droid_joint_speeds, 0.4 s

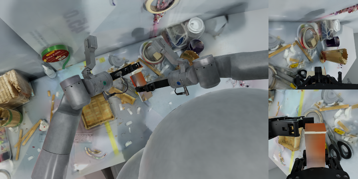R joints 59 61 -99 -122 118 12 -22, 302 -29 94, 24 64 -73, 25 -76 -59, 38. L joints -12 28 32 -107 -111 48 38, 372 -17 127, 25 -76 -60, -11 -64 77, 0. Camera 118 71 905, 22 -8 -97, -33 -94 0

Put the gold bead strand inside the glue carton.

[0.00, 0.00, 0.00, 0.00, 0.00, 0.00, 0.00, 1.00, -0.02, 0.22, -0.09, -0.14, -0.13, 0.20, -0.03, 0.82]
